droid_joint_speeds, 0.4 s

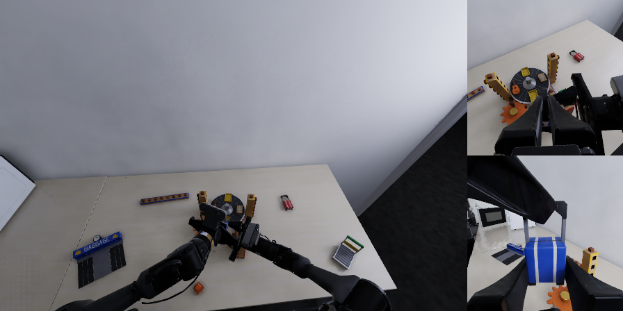R joints 36 86 -34 -35 -53 25, 261 18 273, 44 90 0, 90 -44 -1, 40. L joints -62 78 -77 34 53 -47, 258 19 344, 71 -35 -61, -44 -90 0, 7. Camera -40 7 971, 69 -4 -72, -3 -100 2

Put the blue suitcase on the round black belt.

[0.00, 0.00, 0.00, 0.00, 0.03, -0.01, 0.68, -0.01, -0.01, 0.00, 0.00, 0.01, 0.01, 1.00]
